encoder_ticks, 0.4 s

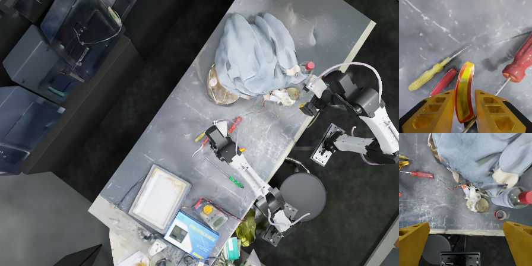R joints -14 78 98 -84 -6 -10, 278 -278 298, 44 1 -90, -2 -100 -2, 94. L joints -19 133 115 -55 8 33, 486 34 61, 23 -22 -95, -80 -59 -6, 24. Camera 528 134 1356, 3 -5 -100, -85 -53 0
1892,2939,3163,1091,1977,1929,94,1828,3566,3361,1424,2139,2429,24

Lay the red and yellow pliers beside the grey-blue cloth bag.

1892,2939,3163,1091,1977,1929,94,1746,3537,3321,1282,2346,2853,0
